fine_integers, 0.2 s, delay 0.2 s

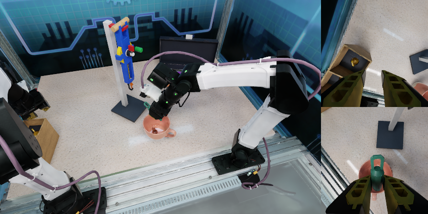R 227 -27 140, 30 37 -88, 77 -64 0, 23. L 307 389 180, 32 -2 -95, 39 -91 15, 33. Camera -225 73 694, 64 -17 -75, -26 -96 0
22729,-2749,14042,-25804,-12145,-6591,2261,30738,38929,18050,29446,6438,4748,3301

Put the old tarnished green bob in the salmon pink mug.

22729,-2750,14041,-25809,-12148,-6580,0,28647,41822,17335,30059,7922,1472,3386
